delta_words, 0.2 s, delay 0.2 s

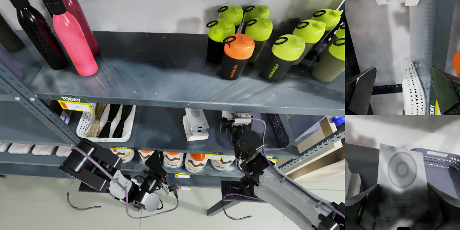R 263 656 432, 0 2 100, 99 -17 1, 67. L -65 747 281, 49 8 87, -5 100 -6, 87. Camera 820, 0 83 56, 100 0 0

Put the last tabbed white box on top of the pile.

R left 26 up 20 near 42 tipaway 5 cw 2 tipleft 7 close 40 L right 0 open 1
